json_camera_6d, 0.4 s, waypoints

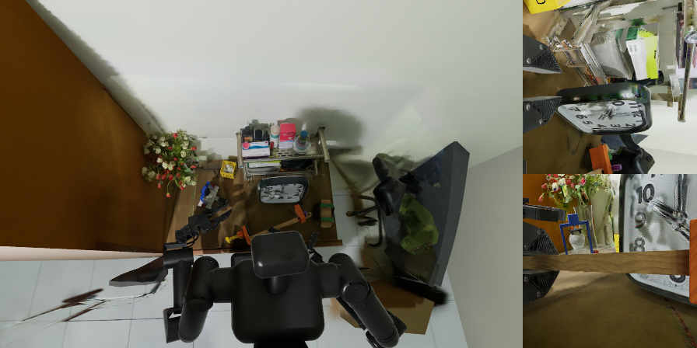R 52 283 1206, -74 -47 49, 16 57 80, 16. L -162 167 1186, 78 -44 45, 59 76 -26, 28. Camera 1344, 0 -33 -94
{"right": {"position": [0.052, 0.283, 1.206], "rotation": [0.658, -0.671, 0.343, 0.163, 0.571, 0.804], "gripper": 0.016}, "left": {"position": [-0.162, 0.167, 1.186], "rotation": [0.223, -0.468, -0.855, 0.589, 0.764, -0.265], "gripper": 0.028}}

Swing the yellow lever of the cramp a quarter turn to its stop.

{"right": {"position": [0.094, 0.214, 1.208], "rotation": [0.837, -0.513, 0.191, 0.023, 0.382, 0.924], "gripper": 0.000}, "left": {"position": [-0.162, 0.168, 1.188], "rotation": [0.224, -0.471, -0.853, 0.586, 0.765, -0.268], "gripper": 0.027}}
